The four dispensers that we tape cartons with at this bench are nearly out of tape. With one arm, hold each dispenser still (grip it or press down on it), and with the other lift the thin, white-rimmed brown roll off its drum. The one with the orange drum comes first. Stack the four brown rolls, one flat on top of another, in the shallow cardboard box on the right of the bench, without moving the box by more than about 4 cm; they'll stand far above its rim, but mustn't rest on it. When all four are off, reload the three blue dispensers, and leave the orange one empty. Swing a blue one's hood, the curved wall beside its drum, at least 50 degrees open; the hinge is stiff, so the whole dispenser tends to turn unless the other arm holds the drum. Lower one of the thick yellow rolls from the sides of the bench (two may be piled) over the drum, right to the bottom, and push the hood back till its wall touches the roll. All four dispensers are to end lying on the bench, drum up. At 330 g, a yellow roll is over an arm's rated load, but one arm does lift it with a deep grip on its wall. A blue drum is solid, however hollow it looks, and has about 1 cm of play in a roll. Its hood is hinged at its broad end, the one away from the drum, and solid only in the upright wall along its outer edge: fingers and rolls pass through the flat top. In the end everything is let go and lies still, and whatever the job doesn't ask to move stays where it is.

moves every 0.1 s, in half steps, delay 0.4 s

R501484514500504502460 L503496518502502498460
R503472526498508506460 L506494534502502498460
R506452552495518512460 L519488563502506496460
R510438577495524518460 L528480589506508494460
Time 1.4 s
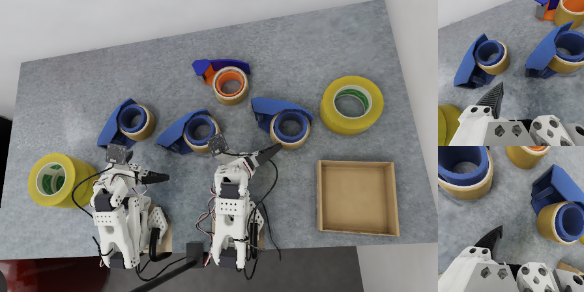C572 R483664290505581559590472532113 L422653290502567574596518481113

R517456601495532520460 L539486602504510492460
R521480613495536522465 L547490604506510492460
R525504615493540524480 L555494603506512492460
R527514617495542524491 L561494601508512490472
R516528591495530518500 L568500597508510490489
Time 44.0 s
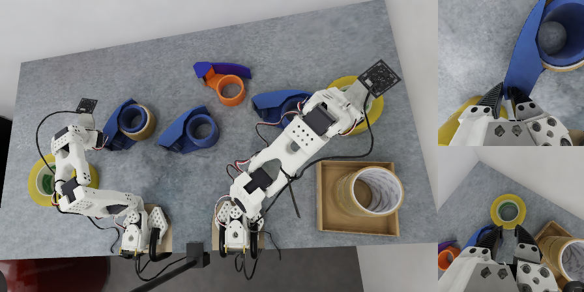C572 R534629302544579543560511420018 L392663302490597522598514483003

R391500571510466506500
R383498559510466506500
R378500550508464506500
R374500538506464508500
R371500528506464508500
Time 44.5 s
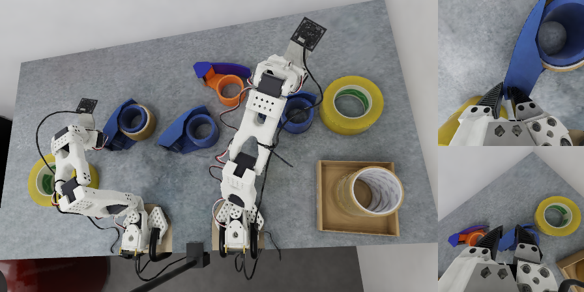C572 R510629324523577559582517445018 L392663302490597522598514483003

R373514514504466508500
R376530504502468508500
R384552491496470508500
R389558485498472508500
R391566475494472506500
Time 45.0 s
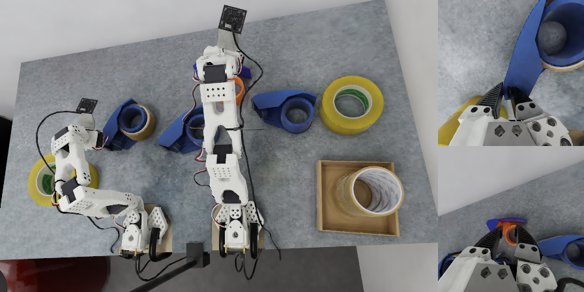C572 R478630335498573568594524477018 L392663302490597522598514483003

R391564467494472506500
R396564459494472506500
R400566453494472506500
R418562454492476502500
R434552459494480502500
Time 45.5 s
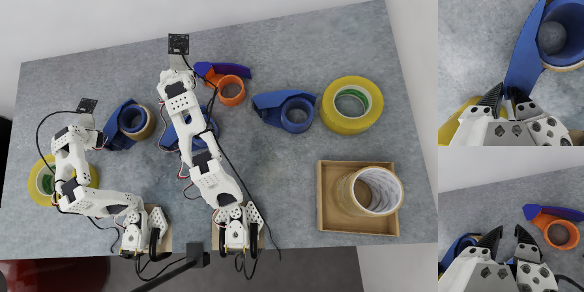C572 R448643333474573563595530504018 L392663302490597522598514483003

R459534472496488502500
R481524481496494500500
R490512492
R494508494
R498506496
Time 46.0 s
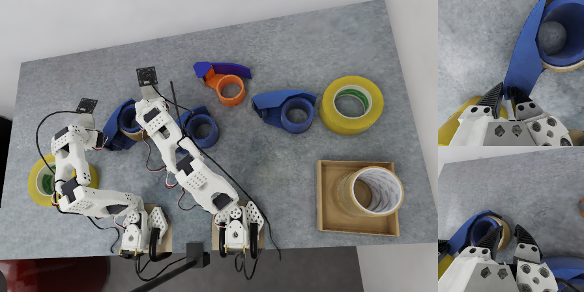C572 R426657323459573554591533525018 L392663302490597522598514483003

R498504498
R496504496
R498504498
hold
hold
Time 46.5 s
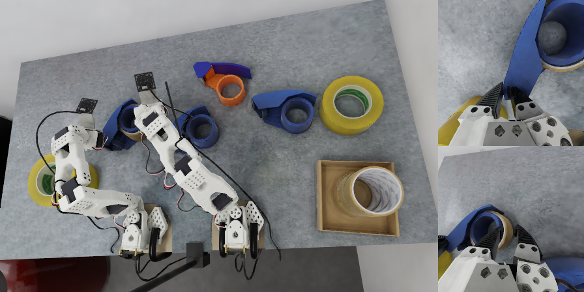C572 R425658322458574553591533527018 L392663302490597522598514483003

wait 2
R494508496500498500500
R490520490500496500500
R489530485498494500500
R491534486498494498500
R494530492500494496500
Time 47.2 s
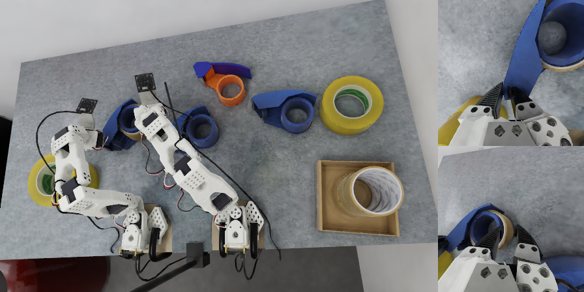C572 R425659321458574553591533526018 L392663302490597522598514483003

R498526500500496496500
R501522514511482484500
R501514524521468475500
R497508526525462473500
R495512522526458467500
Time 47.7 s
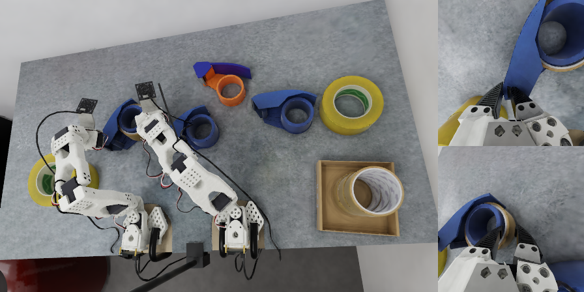C572 R422666319456574551590533529018 L392663302490597522598514483003

R497510512513476479500
R504512500500494490500
R506512496496498494500
R506514496496498494500
R506512498498498494500
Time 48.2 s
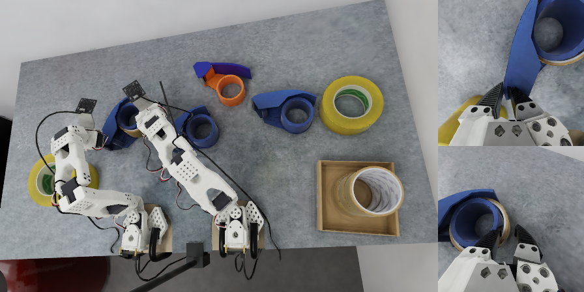C572 R420667325455571554581508557018 L392663302490597522598514483004

R506512498498498494500
R504510498
R504508496
R502508498
R502508498
R502506498
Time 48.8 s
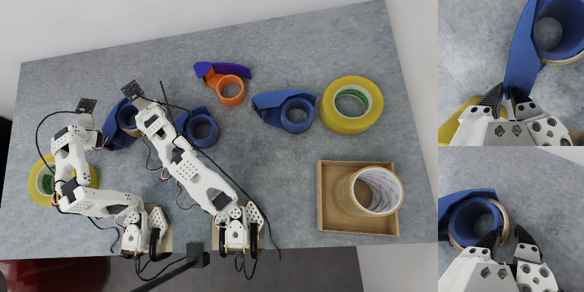C572 R420666325455571554581506559018 L392663302490597522598514483003

R502504498
R502504498
R502504498
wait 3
R502502500498500500482
R502502500498500500482
R500502498498500500491
R500502498498500500493
R500498502500500500493
R498496502500500500493
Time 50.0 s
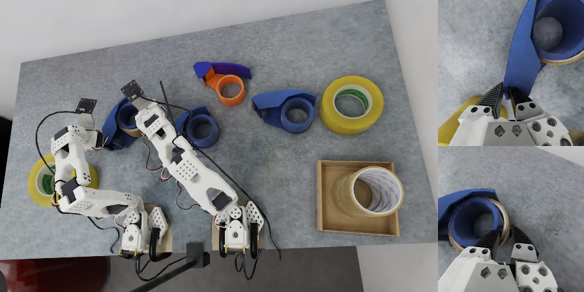C572 R420666325455571554580506559009 L392663302490597522598514483003

R494484506
R492474510
R489460512500498498493
R489448512
R487434513508498504494
R487422513510498506494
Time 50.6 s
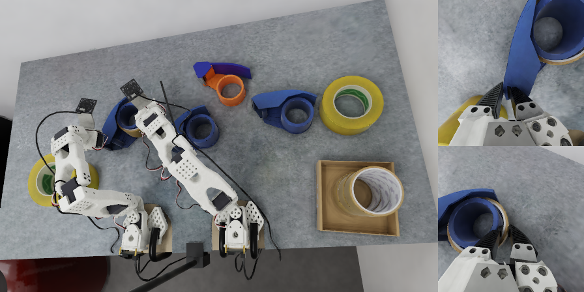C572 R420666326456573553581506559008 L392663302490597522598514483003

R489412514514500511494
R487402513519500515494
R495398516519502517494
R503396518521504517494
R517396519523508519494 L496500500500498500525
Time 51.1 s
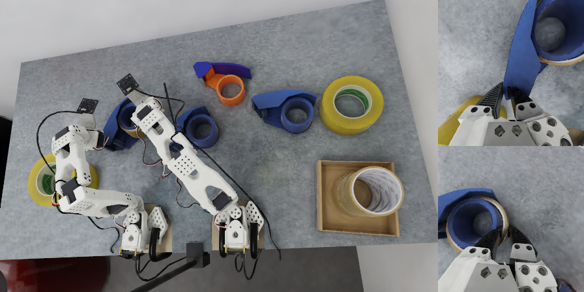C572 R422666325465583544581503559007 L393663302491597521597513482004

R527396519525510519494 L494500498500496500524
R545392520523516517494 L490496498500494500518
R549428512512516509494 L492490502
R552428504512516509494 L490474504502496500500
R564424501514518509494 L492462500
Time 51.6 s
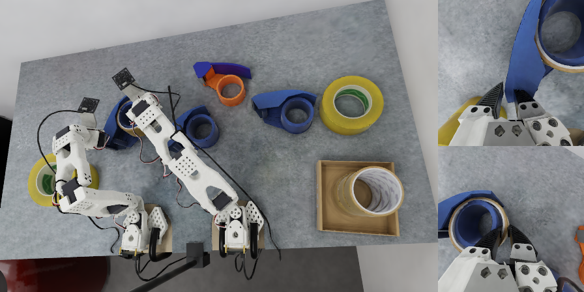C572 R424656325465582545582503557007 L393663302491597521597513481016

R589436484514524509494 L508448510502496498500
R608446469514530507494 L523440517504494496500
R614452455516532509494 L539450524508480494472
R611456447518534507494 L549464528510466490472
R606458449516540507494 L543480522509452484484
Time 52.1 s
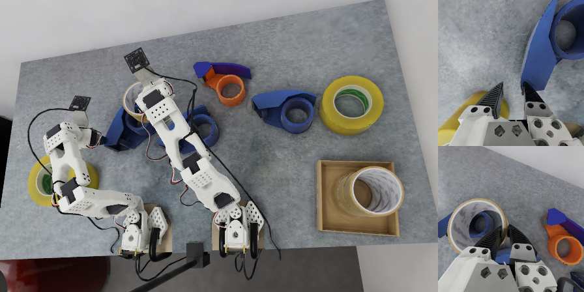C572 R440643325471580553590503544007 L391658302491598520598512485027

R608456453516546505494 L535490516509440482500
R616456459516554503494 L526502509507434482500
R622454468516560501494 L520508507509430482500
R616454459516564499494 L512518505507430480500
R611450447518564497494 L508520502507430482500
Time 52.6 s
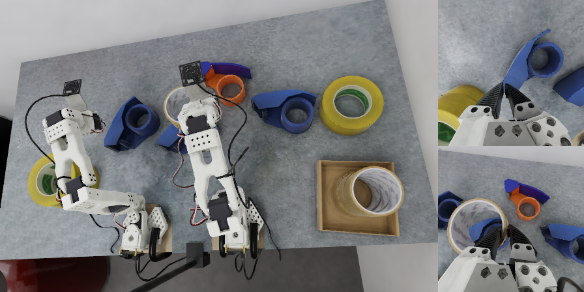C572 R470638312489579560599504513007 L400650307493597523598502519000

R603446441518564493494 L506516500505450486500
R595448434516564491494 L504510498502470492500
R597450444517560489494 L504504500502484496500
R600452457513556489494 L504500500
R606458459508552490494 L504498500
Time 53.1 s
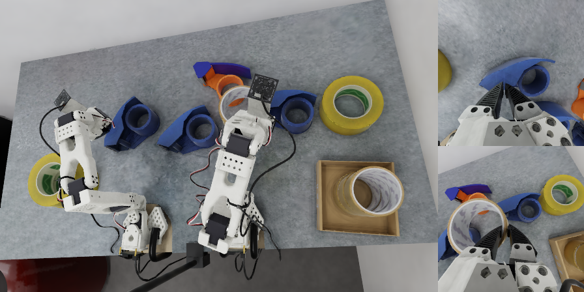C572 R500634299522580555590504458007 L402653309494596526565485574000

R612456455509550486494 L504498500
R603458437509548486494 L504498500
R592460422507548486494
R562466415507546484494
R538472410505542482494
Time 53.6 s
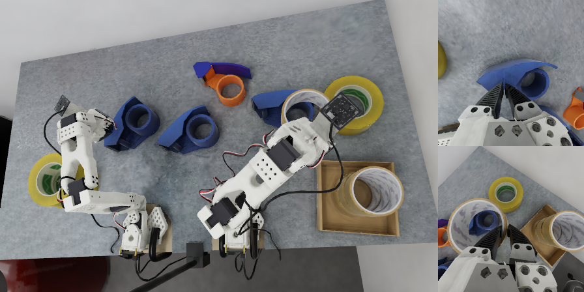C572 R527628286548579538558504418007 L403655309494596526557482580000

R517476425505534484494
R505482440503526484494
R500480460503518482494
R499476474503512482494
R501472488503506482494
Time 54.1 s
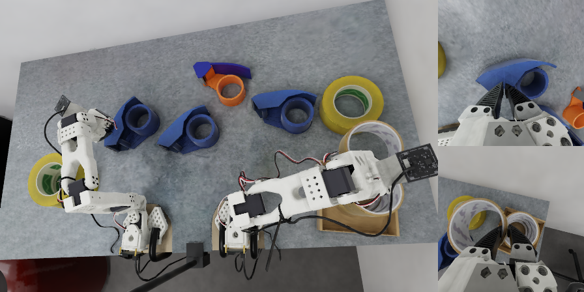C572 R545628266557580515521503402007 L403654309494596526557482580000

R502470496503502482494
R502468498503502482494
R502466498503502482494
R502466498503502482494
R502468498503502482494
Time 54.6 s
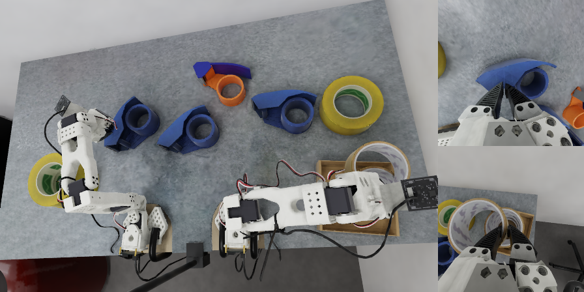C572 R545630258558581509511503401007 L403655309494596526557482580000

R502478498501502488494
R500484498500500492494
R500490498
R500494500
hold
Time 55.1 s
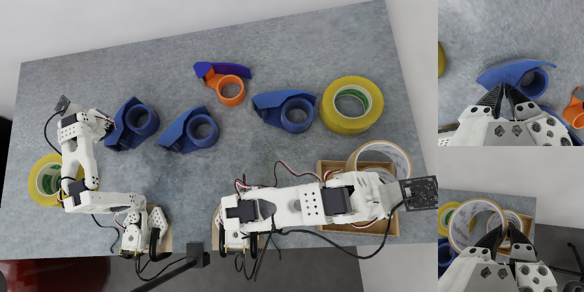C572 R545628258561578509511503401007 L403655309494596526557482580000

hold
R500502490500504500494
R499508482500508502494
R497516472502514504494
R495524468502516506494
R493528472502514506494
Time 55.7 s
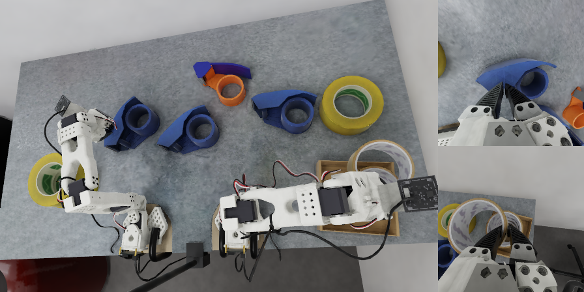C572 R545627258564577509510503401007 L403655309494596526557482580000

R495530480502510504494
R496528492502506504494
R496524500
R496514500502502504514
R496508502502500502514
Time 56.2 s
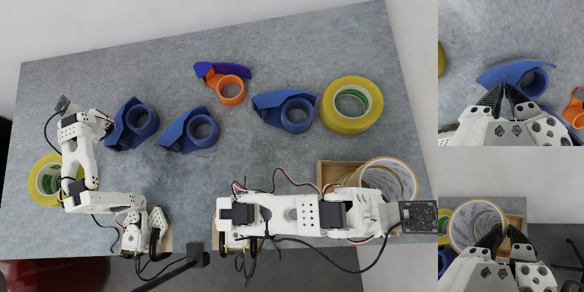C572 R545630251564576502499503400007 L403655309494596526557482580000

R498508502502500502511
R498512500502502506500
R496510500502502506500
R496510502502500506500
R498510502
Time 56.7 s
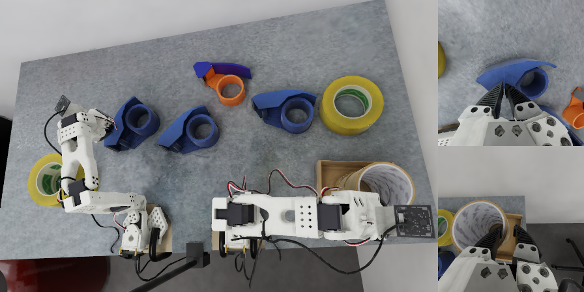C572 R545632250565576501498503400017 L403655309494596526557482580000

R498506500
hold
hold
R502496502
R504490504
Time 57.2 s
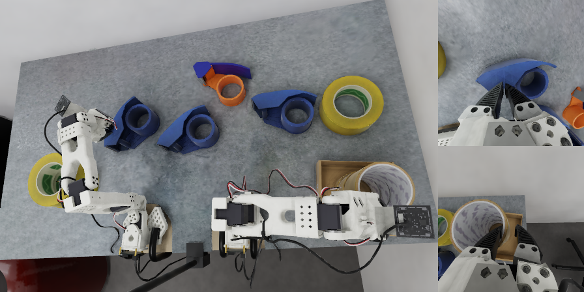C572 R544632250565576501498504400019 L403654309494596526557482580000

R507470514500494500500
R507452522500490498500
R510452554502480492481
R508460582506470492481
R497470606508462492491
R490474620510460490500
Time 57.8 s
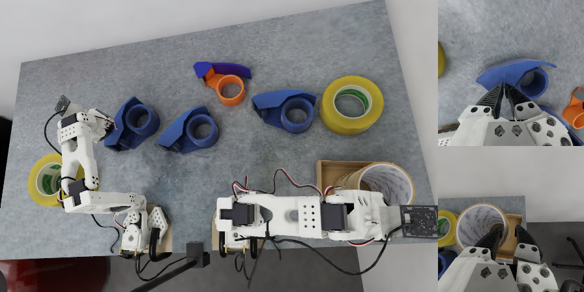C572 R545628251564577502498504400019 L403654309494596526557482580000

R478478623510458492500
R467480619510458492500
R453484614510458494500
R447490610510458498500
R437494603510460498500
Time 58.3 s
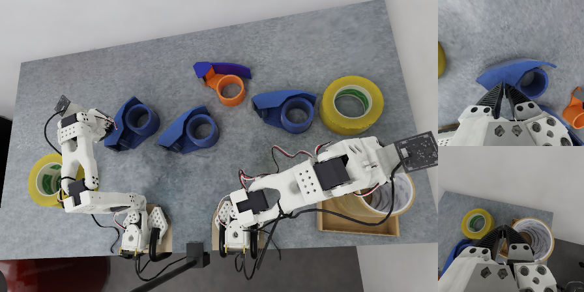C572 R545620275566571527528510405000 L403654309494596526557482580000

R429498597510460500500
R418498590508460502500
R412500586508460502500
R404500578508460502500
R397496571510460502500
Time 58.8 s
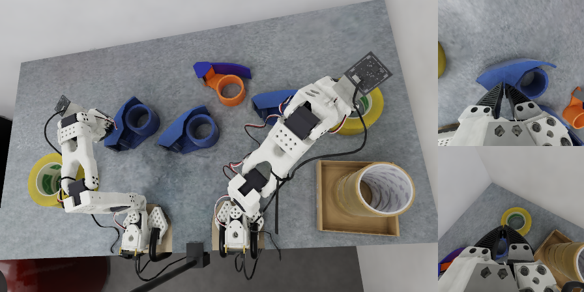C572 R531617304551566555561517422000 L403654309494596526557482580000

R389498561510460504500
R385500553508462504500
R380500541506460504500
R376500532506460506500
R373500520506460506500
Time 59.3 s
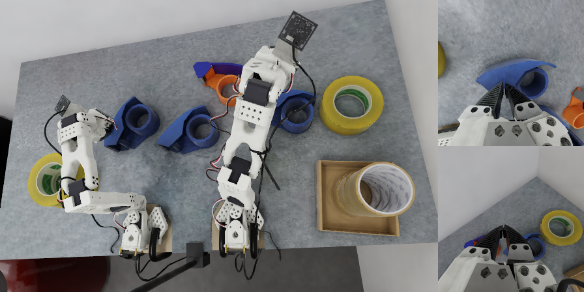C572 R507617324526563574583524450000 L403654309494596526557482580000

R371500510506460506500
R378518498502462506500
R386540491498466506500
R397560481494468504500
R403570476492470502500
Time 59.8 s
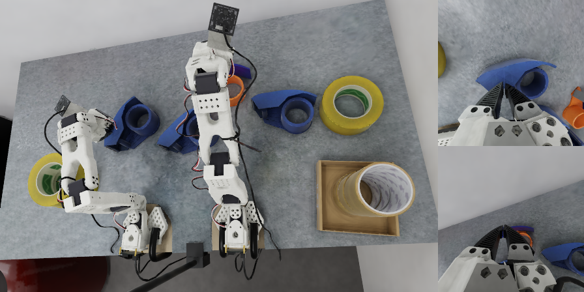C572 R475618333494560580594531483000 L403654309494596526557482580000

R407576468488470499500
R408574462490470500500
R410574456492470500500
R412578452490470500500
R420580448488472497500
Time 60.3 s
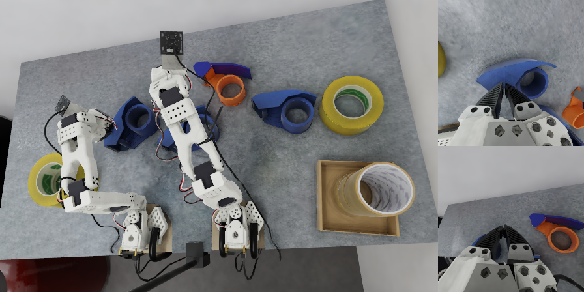C572 R447632330469563572593535509000 L403654309494596526557482580000

R424576446490472496500
R444554457492480498500
R465538468494486498500
R483518485498492500500
R494510494
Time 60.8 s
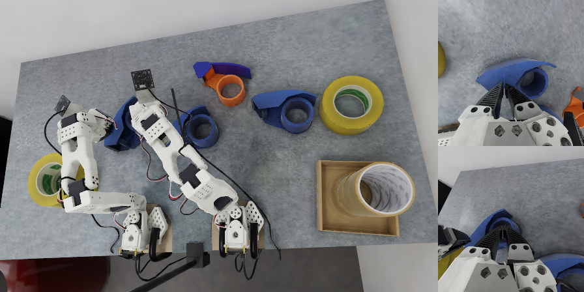C572 R424650319452567557588537531000 L403654309494596526557482580000

R496502498
R496502498
hold
hold
R496500498
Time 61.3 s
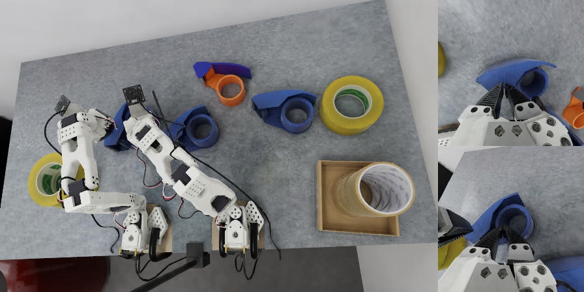C572 R418657314449569551586537536000 L403654309494596526557482580000

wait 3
R514512501492504492500 L501500512500502500500
R528524501485508483500 L505502522500506500500
R526536501487506485500 L506506534500508500500
R514538503494504494500 L508508540500508500500
R510538498 L505518530
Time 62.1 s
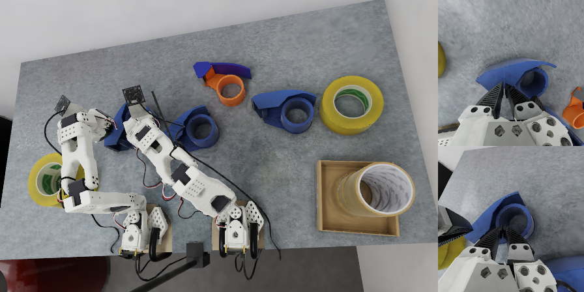C572 R418657314449570550586537536000 L403654309494596526557482580000

R512536497 L503528516498504500500
R516540493494502494500 L496536510500500500500
R519544489492502492500 L490540504500496500500
R521540489490502490500 L478530499498492500500
R521538489489502487500 L470514503498488500500
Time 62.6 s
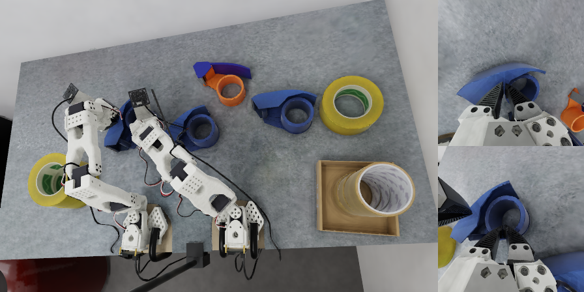C572 R419663314452574548587535534000 L405657316495596527562482577000

R521536489489502487500 L462504500498484500500
R521536489489502487500 L458498498500484500500
R521536487487502487500 L459500488500482500500
R521536487487502487500 L461500480500482500500
R519532489489502487500 L465500472498482500500
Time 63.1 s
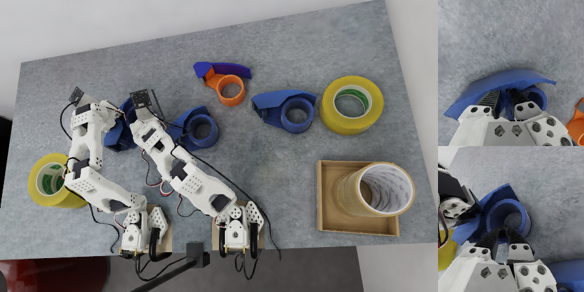C572 R419663315449569551586537536000 L402664318494596527559482579000

R516528491490502490500 L469500471498484500500
R514524491492502492500 L475502475500486500500
R512520493492502492500 L481502477500488500500
R512520493492500492500 L489504483498494498500
R512520493492500492500 L492502494
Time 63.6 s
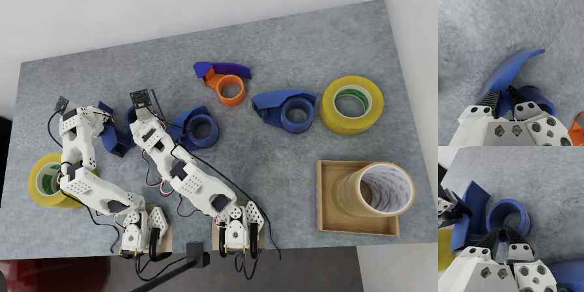C572 R419663315449569551586537536000 L393664314491596525547482586000

R512522493492502492500 L496502496
R512520493492502492500 L496500498
R512522491492500492500 L494502496
R512520493492500492500 L494502496
R512520493492502492500 L496500498
